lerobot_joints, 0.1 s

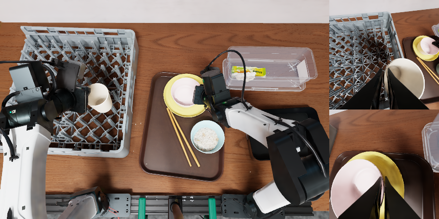R joints 24 104 51 2 5 23, 406 -98 49, 62 17 -77, 1 -98 -20, 6. L joints 14 72 61 -45 22 21, 327 272 215, 60 -21 -77, -24 -97 7, 9. Camera 63 34 791, 34 1 -94, 0 -100 -1
{"right_j1.pos": 23.8, "right_j2.pos": 103.6, "right_j3.pos": 51.1, "right_j4.pos": 1.9, "right_j5.pos": 5.2, "right_j6.pos": 23.3, "right_grip.pos": 7, "left_j1.pos": 14.1, "left_j2.pos": 72.1, "left_j3.pos": 61.4, "left_j4.pos": -45.1, "left_j5.pos": 21.6, "left_j6.pos": 20.6, "left_grip.pos": 10}

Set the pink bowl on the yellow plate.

{"right_j1.pos": 24.0, "right_j2.pos": 103.7, "right_j3.pos": 50.8, "right_j4.pos": 2.2, "right_j5.pos": 5.3, "right_j6.pos": 23.5, "right_grip.pos": 36, "left_j1.pos": 14.1, "left_j2.pos": 72.1, "left_j3.pos": 61.4, "left_j4.pos": -45.1, "left_j5.pos": 21.6, "left_j6.pos": 20.6, "left_grip.pos": 0}
